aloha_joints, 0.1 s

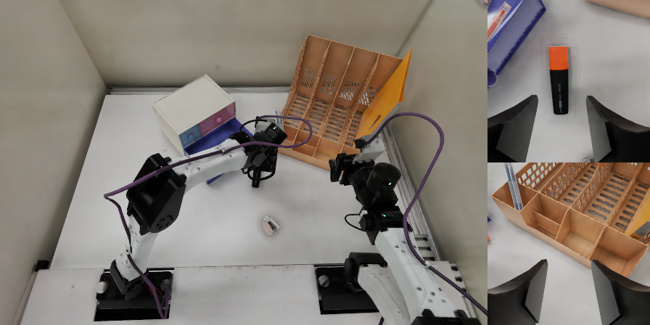R joints -3 45 21 9 -10 -2, 306 -291 169, 96 13 -26, 13 -99 -1, 50. L joints -51 123 99 -38 -20 -35, 350 -56 80, 55 -14 -82, -19 -98 3, 57. Camera -109 11 856, 52 -2 -86, -2 -100 1
[-0.884, 2.143, 1.734, -0.656, -0.357, -0.606, 0.61, -0.051, 0.777, 0.363, 0.151, -0.174, -0.033, 0.54]

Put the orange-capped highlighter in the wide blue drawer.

[-0.886, 2.149, 1.729, -0.662, -0.389, -0.613, 0.62, -0.051, 0.777, 0.363, 0.151, -0.174, -0.033, 0.54]
